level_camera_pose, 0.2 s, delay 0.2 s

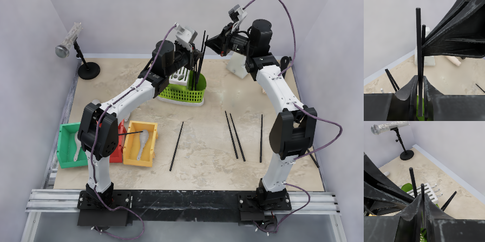R 101 625 664, -83 7 56, 56 20 80, 4. L 69 664 646, 71 5 70, 71 -8 -70, 6. Camera 975, 0 88 47, 100 0 0
R525656416417507556556520580004 L517666412571505570571492430006

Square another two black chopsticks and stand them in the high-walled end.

R525670419418505557556520580000 L519681413569506572572497431000
